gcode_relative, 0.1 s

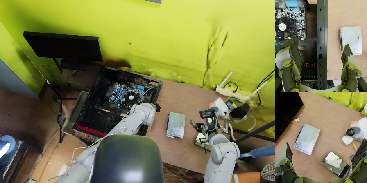R 456 -342 276, 79 22 -57, 28 -96 3, 121. L 521 -81 254, 56 -20 -81, -22 -97 8, 75. Camera 70 -29 1368, 42 3 -91, 9 -100 1

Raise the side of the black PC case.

T2 G91 G1 X-1.0 Y-1.0 Z-8.2 A0.0 B0.0 C0.0 S75.2
